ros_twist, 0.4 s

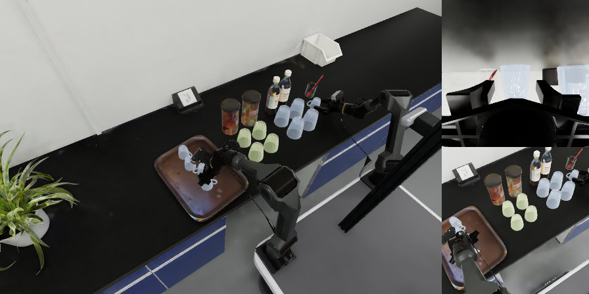R 490 -434 38, 90 23 -36, -24 97 2, 69. L 389 365 101, 37 14 -92, -42 91 -3, 61. Camera -121 618 1002, 53 -33 -78, -53 -85 0

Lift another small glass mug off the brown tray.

right_twist: {linear: {x: -0.002, y: 0.001, z: 0.002}, angular: {x: 0.01, y: 0.00, z: 0.00}}
right_gripper: {position: 0.070}
left_twist: {linear: {x: 0.003, y: -0.001, z: 0.001}, angular: {x: 0.00, y: -0.02, z: 0.00}}
left_gripper: {position: 0.060}
